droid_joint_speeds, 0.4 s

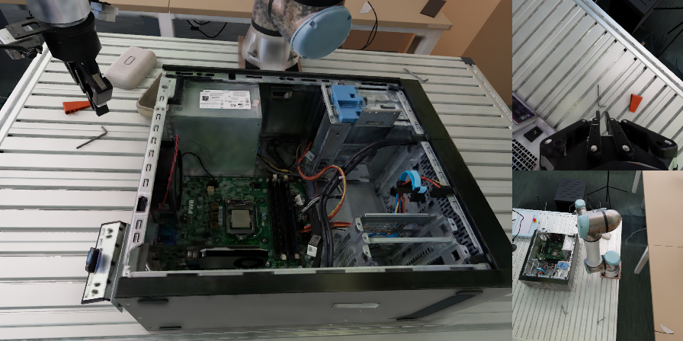R joints 21 -85 128 -134 -90 -200, 278 -352 65, 0 0 -100, -75 -66 0, 14. Camera 735 -123 484, -59 11 -80, 5 99 10

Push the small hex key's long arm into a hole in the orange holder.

[0.00, 0.00, 0.00, -0.01, 0.00, 0.01, 0.84]
